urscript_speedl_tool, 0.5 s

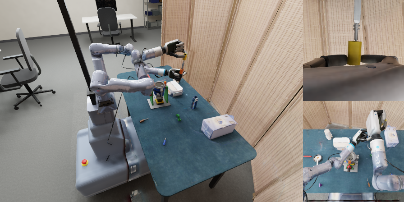R 210 366 871, 72 42 -56, 64 -9 76, 20, tips -7 110 106, -24 131 133, -28 82 82, -48 88 81, -64 89 70. L 205 525 904, 11 -30 -95, 99 1 11, 23, tips -17 108 103, -2 131 135, 8 89 66, 27 85 67, 45 85 61. Camera 873, -1 65 76, 100 1 0

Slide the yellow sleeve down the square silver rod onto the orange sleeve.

speedl(in_tool([0.020, 0.001, 0.006, 0.00, 0.00, 0.01]), a=5) # right
rq_move(255) # right
set_thumb([0.000, 0.000, 0.000]) # right
set_index([0.000, 0.000, 0.000]) # right
set_middle([0.000, 0.000, 0.000]) # right
set_ring([0.000, 0.000, 0.000]) # right
set_little([0.000, 0.000, 0.000]) # right
speedl(in_tool([0.000, 0.000, 0.000, 0.00, 0.00, 0.00]), a=5) # left
rq_move(255) # left
set_thumb([0.000, 0.000, 0.000]) # left
set_index([0.000, 0.000, 0.000]) # left
set_middle([0.000, 0.000, 0.000]) # left
set_ring([0.000, 0.000, 0.000]) # left
set_little([0.000, 0.000, 0.000]) # left
